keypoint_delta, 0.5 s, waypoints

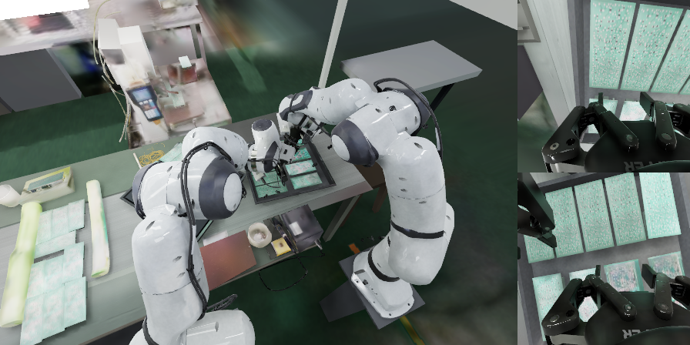R 129 883 768, -33 94 -11, -10 8 99, 69. L 100 876 624, 26 96 8, -36 2 93, 61. Camera 956, 0 81 59, 100 0 0

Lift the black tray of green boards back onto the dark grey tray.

R465495488511503505524507494 L420491491502499495507498512
